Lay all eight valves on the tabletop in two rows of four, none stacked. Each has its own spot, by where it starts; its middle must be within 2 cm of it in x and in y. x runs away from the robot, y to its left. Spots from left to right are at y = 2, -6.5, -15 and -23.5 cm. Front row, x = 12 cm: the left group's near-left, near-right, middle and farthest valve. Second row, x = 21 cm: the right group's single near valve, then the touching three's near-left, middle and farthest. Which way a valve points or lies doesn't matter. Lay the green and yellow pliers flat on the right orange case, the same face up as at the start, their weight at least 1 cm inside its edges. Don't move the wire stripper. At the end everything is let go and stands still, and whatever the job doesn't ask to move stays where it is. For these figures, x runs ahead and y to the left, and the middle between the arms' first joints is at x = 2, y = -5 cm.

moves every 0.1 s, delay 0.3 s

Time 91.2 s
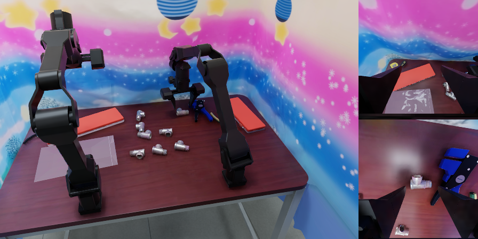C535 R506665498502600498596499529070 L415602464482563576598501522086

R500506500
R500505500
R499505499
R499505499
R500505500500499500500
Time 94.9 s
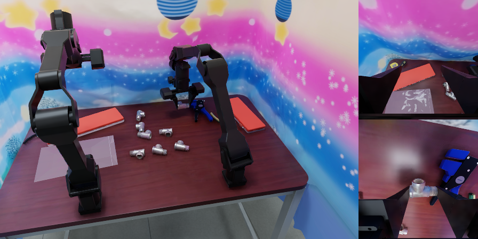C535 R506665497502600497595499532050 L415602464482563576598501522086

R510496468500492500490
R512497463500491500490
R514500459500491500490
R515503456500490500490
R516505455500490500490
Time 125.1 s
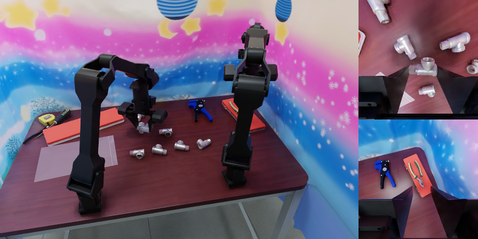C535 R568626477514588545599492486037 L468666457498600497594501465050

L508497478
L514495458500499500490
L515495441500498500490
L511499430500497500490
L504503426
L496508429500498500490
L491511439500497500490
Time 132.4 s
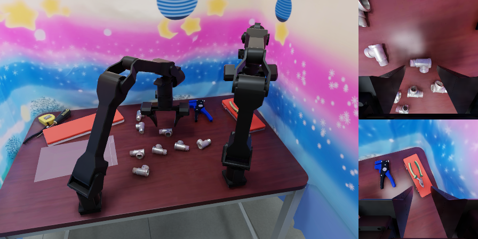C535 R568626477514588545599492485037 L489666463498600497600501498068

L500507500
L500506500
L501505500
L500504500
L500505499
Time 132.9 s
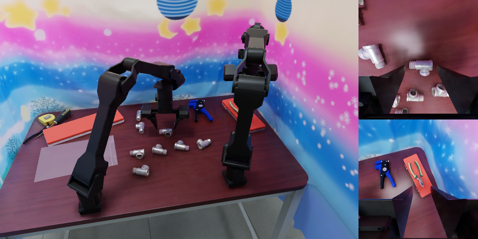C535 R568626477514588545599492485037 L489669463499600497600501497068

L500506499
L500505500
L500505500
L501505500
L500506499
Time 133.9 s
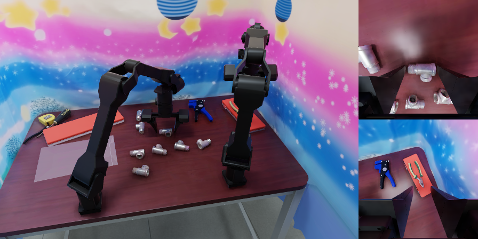C535 R568626477514588545599492485037 L489674463499600497600501497068

hold
hold
L500501500500499500460
L500500500500500500460
L500500500500500500460
L500500500500500500460
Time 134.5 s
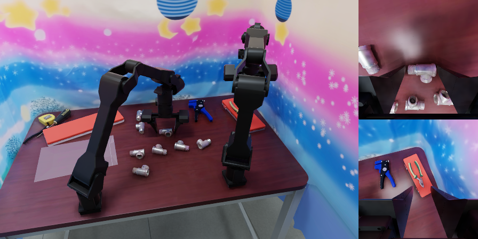C535 R568626477514588545599492485037 L489674463498600497600501497062

L500500500500500500460
L500500500500500500460
L501494500
L501488500
L500484501
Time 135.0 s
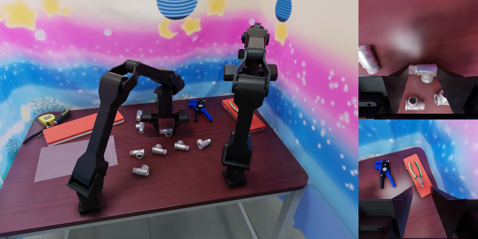C535 R568626477514588545599492485037 L489674463498600497600501497050

L500484500
L500485499
L500487500
L500493501
L500498500
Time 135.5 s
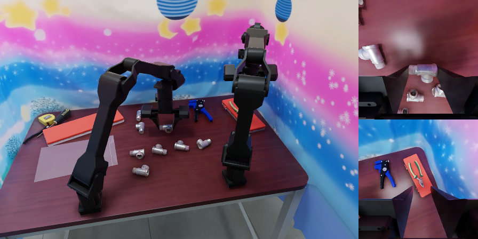C535 R568626477514588545599492485037 L489668463498600497600502497050

hold
hold
L501499496
L505498485500504500490
L510497471500508500490
L513496458500511500490
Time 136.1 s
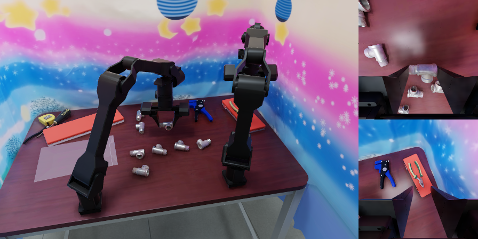C535 R568626477514588545599492485037 L489666463498600497600502497050

L512496448500513500490
L508498441500515500490
L503501439500516500490
L498504440500516500490
L494505445500515500490
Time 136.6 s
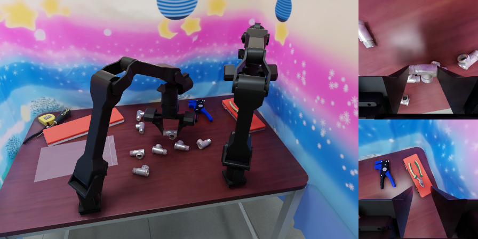C535 R568626477514588545599492485037 L494664444498600497598501481050

L490506455500512500490
L491505466500509500490
L494504480500506500490
L497502492
hold
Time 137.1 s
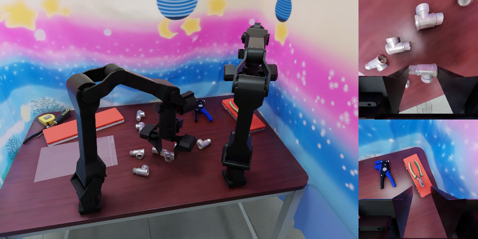C535 R568626477514588545599492485037 L492665417497600498591501458050

hold
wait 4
L501502500
L501506500
L500507500
L500507500
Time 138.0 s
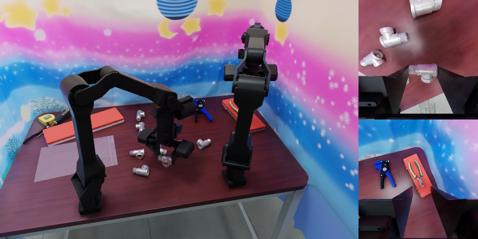C535 R568626477514588545599492485037 L491666413497600498589501454050

L500506500
L500505500
L500505500
L500505499
L500505499
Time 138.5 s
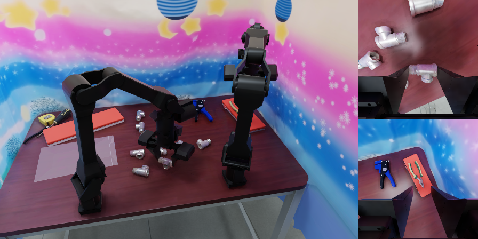C535 R568626477514588545599492485037 L491669413498600498589501454050

L500505500
L500505500
L499505499
L499506499
L500505500
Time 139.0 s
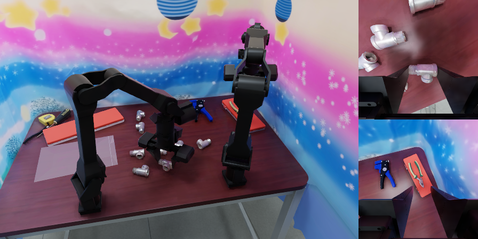C535 R568626477514588545599492485037 L491671413498600498589501454050

L500505500
L500503500
L499502500
hold
hold
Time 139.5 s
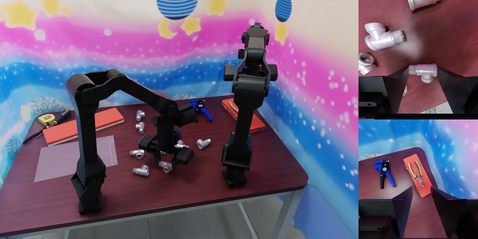C535 R568626477514588545599492485037 L491674413498600498589501454050

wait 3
L501500499500500500518
L500499499500499500518
L500493500500500500518
L500487500
L501485501
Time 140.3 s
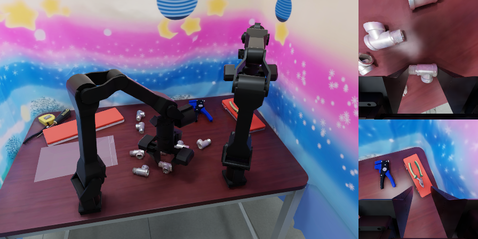C535 R568626477514588545599492485037 L491674413498600498589501454058

L500485500
L500487500
L501493500
L500497500
hold
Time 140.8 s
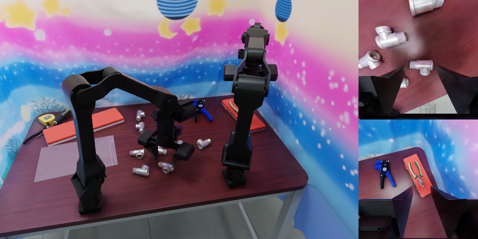C535 R568626477514588545599492485037 L491668413498600498589501454067

hold
L500499507500498500500
L500497525500493500500
L496494549500486500500
L488494569500481500500
L475494582500477500500
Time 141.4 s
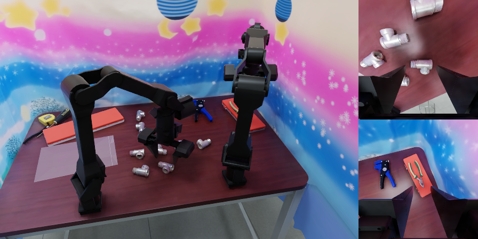C535 R568626477514588545599492485037 L491666416498600498590501456067

L461497588501476500500
L449500583500476500500
L445502570500479500500
L449502552500483500500
L466503529500490501500
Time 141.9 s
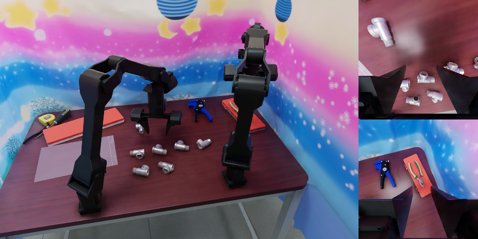C535 R568626477514588545599492485037 L479665453499600497600501491067

L486501512500496500500
L498500502
hold
hold
hold
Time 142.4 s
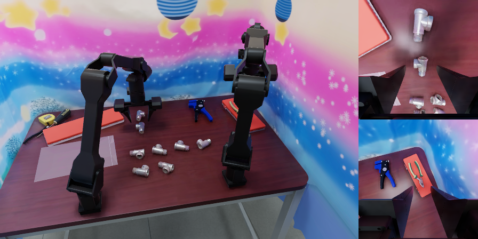C535 R568626477514588545599492485037 L462666471499600497599501512067

L500504500500500500483
L500507500500501501483
L500508500500501500493
L500507500500501500508
L500506500
L501505499
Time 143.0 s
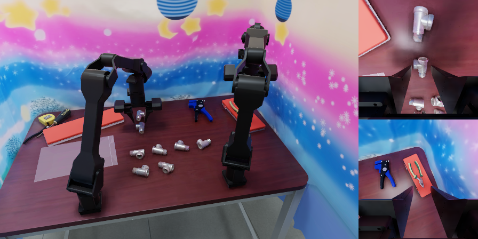C535 R568626477514588545599492485037 L462667471499600497599501511047

L501505500
L500505500
L500505500
L500505499
L500505500
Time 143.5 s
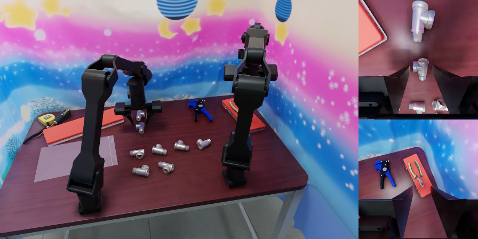C535 R568626477514588545599492485037 L462670471499600497599501510048

L500505500499501500500
L500505500
L500504500
L500505500
L500505499
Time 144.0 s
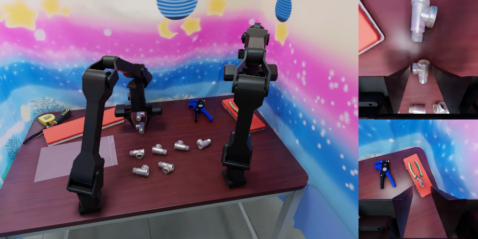C535 R568626477514588545599492485037 L462673471499600496600501510048

L500503499
hold
hold
hold
L500499500501500500460
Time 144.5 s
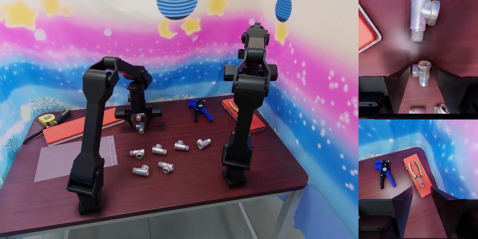C535 R568626477514588545599492485037 L462674471499600496600501509048

L501500501501500500460
L501500500500501500465
L500500500500500500469
L500500500500500500469
L501500500500500500469
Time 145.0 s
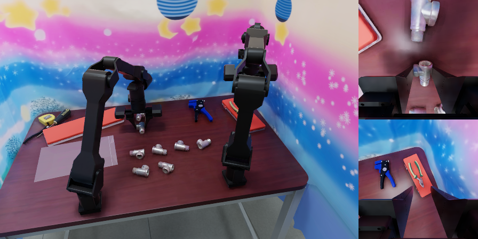C535 R568626477514588545599492485037 L462674471499600497600501509031

L500494500
L500488500
L500484500
L500484501
L500485499
L500486501
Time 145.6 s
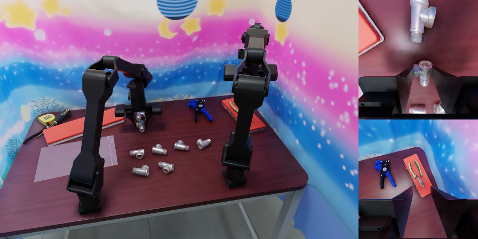C535 R568626477514588545599492485037 L462671471499600497600501509031

L500492500
L499498501
hold
hold
L506499498
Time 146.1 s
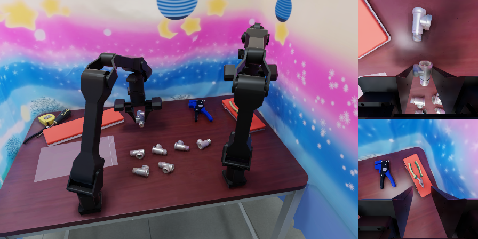C535 R568626477514588545599492485037 L462666471499600497600501509031

L521499490500503500490
L540500479500506500490
L556500467500507500490
L565500456500508500490
L566500445500509500490
L562500438500510500490
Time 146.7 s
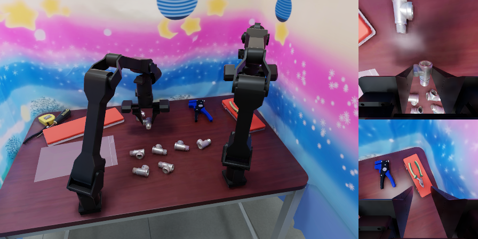C535 R568626477514588545599492485037 L473666466499600497600501503031

L555500434500510500490
L544501434500510500490
L533501442500508500490
L521501454500506500490
L512500472500503500490
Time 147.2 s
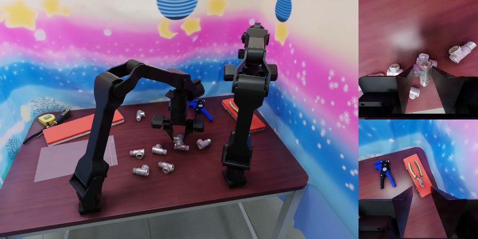C535 R568626477514588545599492485037 L504665436498600497599502486031

L504500489
hold
hold
hold
hold
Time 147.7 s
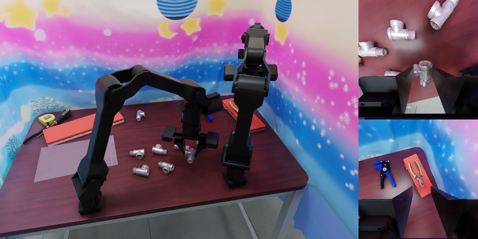C535 R568626477514588545599492485037 L512666420497600498598502479031

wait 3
L500504500
L500507500
L500508500
L501506500
L500506499
L500506500
L500506500
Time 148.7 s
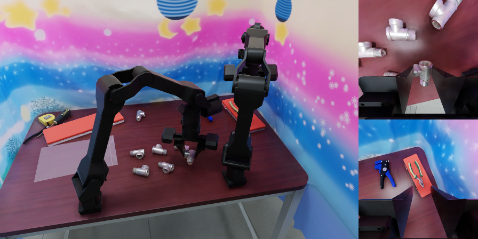C535 R568626477514588545599492485037 L512668420497600498598502479031

L500505500
L500505500
L500505500
L500505500
L500505500
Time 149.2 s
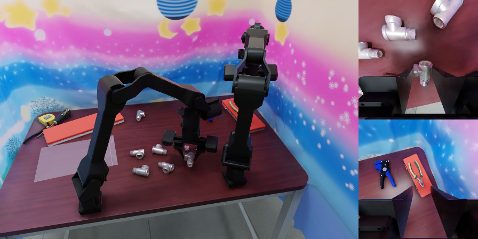C535 R568626477514588545599492485037 L511670420497600498598502479031

L500505500
L500505500
L500505500
L501504500
L500503500
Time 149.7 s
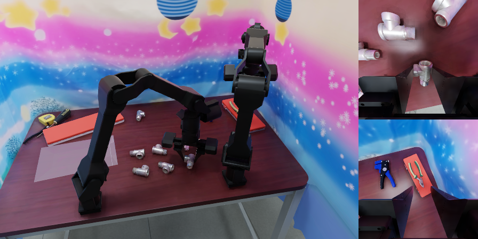C535 R568626477514588545599492485037 L511673420497600498598502479031

hold
hold
hold
hold
hold
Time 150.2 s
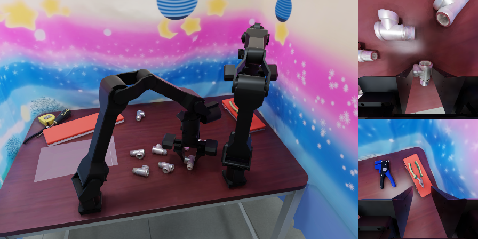C535 R568626477514588545599492485037 L511674420497600498598502479031

L500499500500500500539
L500499500500500500539
L501493499500500500536
L500487500500500500515
L500484501
L500485500
L499487500
L500493500
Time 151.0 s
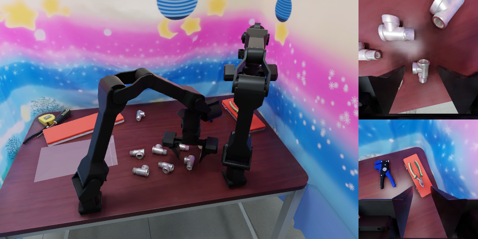C535 R568626477514588545599492485037 L512671420497600498598502479070

L500498500
hold
hold
hold
L500499504500498500500
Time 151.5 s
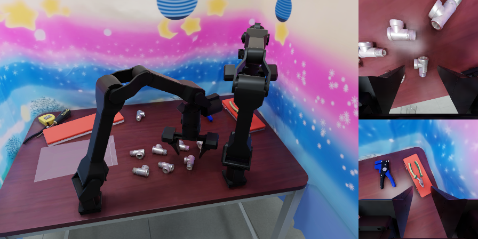C535 R568626477514588545599492485037 L512667420497600498598502479070

L499499517500491500500
L496497533500480500500
L491496549500470500500
L485495561500463500500
L475496571500458500500
L465496576500454500500
L454497576500452500500
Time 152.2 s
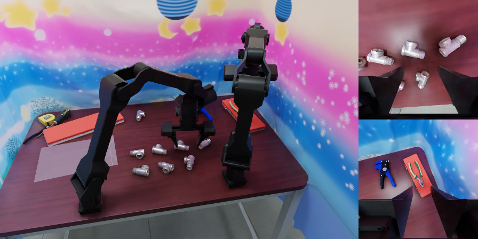C535 R568626477514588545599492485037 L509666435498600497599502510070

L445499572500451500500
L437500566500452500500
L435501557500455500500
L437501546500460500500
L444502534500467500500
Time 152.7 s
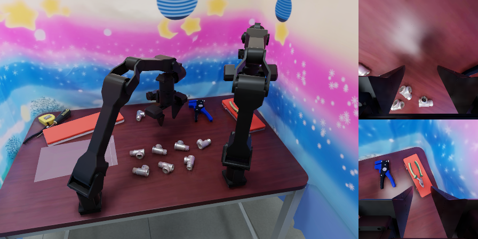C535 R568626477514588545599492485037 L487665473500600497561503579070

L456503523500475500500
L473502513499485500500
L490501505499494500500
hold
hold
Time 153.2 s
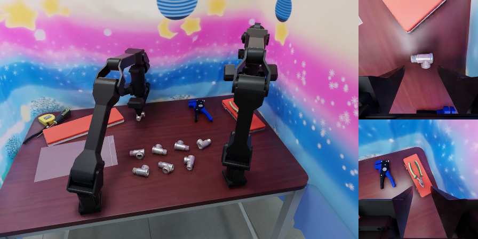C535 R568626477514588545599492485037 L459666492501600497506503600070

hold
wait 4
L499503499
L497506499
L497507498
L497504499
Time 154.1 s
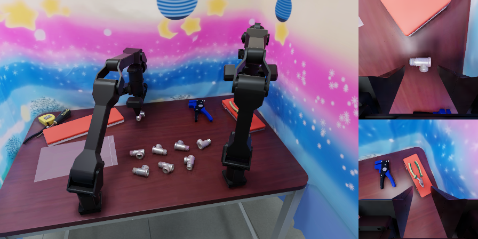C535 R568626477514588545599492485037 L458666493501600496504504600070

L499504500
L500505499
L500505499
L500505499
L500504500
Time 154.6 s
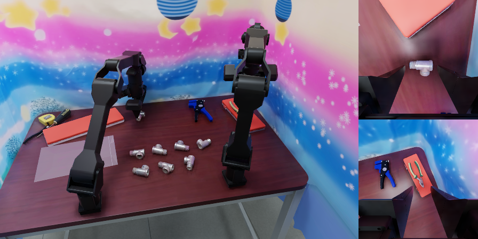C535 R568626477514588545599492485037 L457669492501600496504504600070

L500504500
L500504500
L500505499
L500505499
L500505500
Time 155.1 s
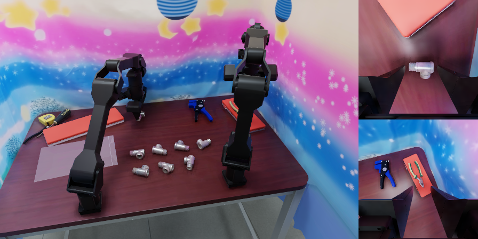C535 R568626477514588545599492485037 L457671492501600496504504600070

L501505500
L500505499
L500504499
hold
hold
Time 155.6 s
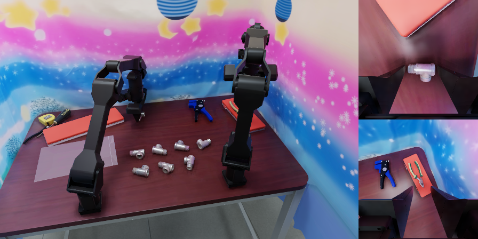C535 R568626477514588545599492485037 L457674492501600496504504600070

hold
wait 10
L500500500500500500460
L500500500501500500460
L499500501501500500460
L500501500500500500460
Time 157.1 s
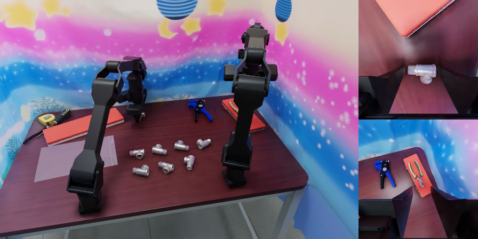C535 R568626477514588545599492485037 L457674492501600496504504600063

L500501500500500500460
L500500500500500500460
L500494500
L500488500
L500485500
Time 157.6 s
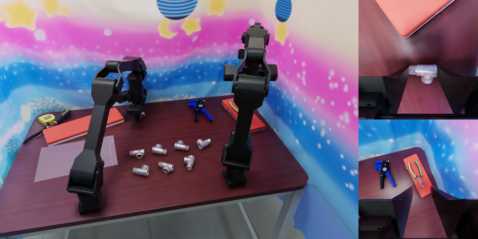C535 R568626477514588545599492485037 L457674492501600496504504600050

L500485500
L500484500
L500486500
L500492500
L500497500
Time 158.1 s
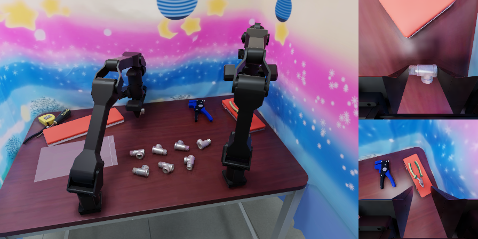C535 R568626477514588545599492485037 L457669492501600496504504600050

hold
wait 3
L506499499500502500490
L520500494500506500490
L540500486500513500490
L559500477500519500490
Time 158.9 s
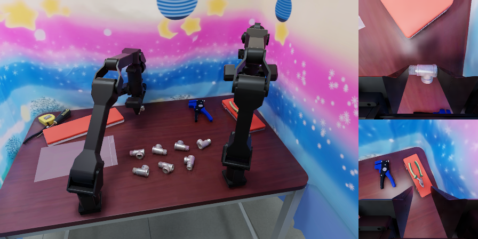C535 R568626477514588545599492485037 L457666492501600496504504600050

L571499467500524500490
L578499456500527500490
L581499446500530500490
L578500436500532500490
L572500429500532500490
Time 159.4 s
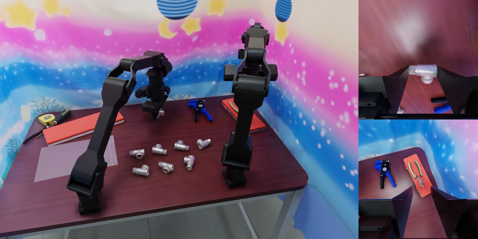C535 R568626477514588545599492485037 L483666481500600496533504594050

L563501425500531500490
L552501426500529500490
L539501432500525500490
L529500442500521500490
L519501455500516500490
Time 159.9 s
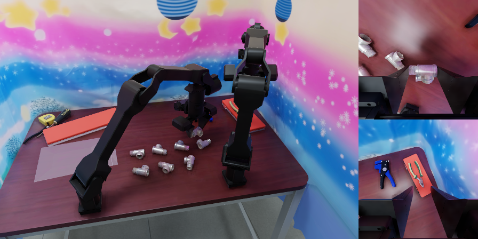C535 R568626477514588545599492485037 L520666447498600496577504564050

L510500473500510500490
L503500490500504500490
hold
hold
hold
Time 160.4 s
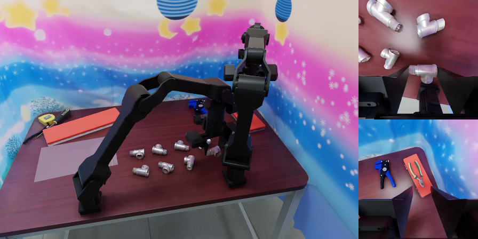C535 R568626477514588545599492485037 L531666424497600497592504539050

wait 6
L500503501
L500506500
L500508500
L500507499
L500507500
L501505500
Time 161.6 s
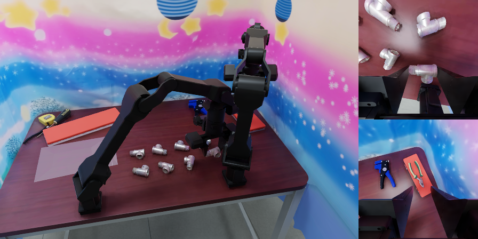C535 R568626477514588545599492485037 L531667424497600497592504539050

L500505500
L500505501
L500506501
L501505500
L500505500
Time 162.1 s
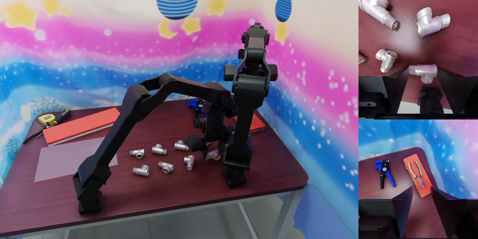C535 R568626477514588545599492485037 L531670424497600497592504539050

L500505500
L501505500
L500505500
L499505501
L499505501
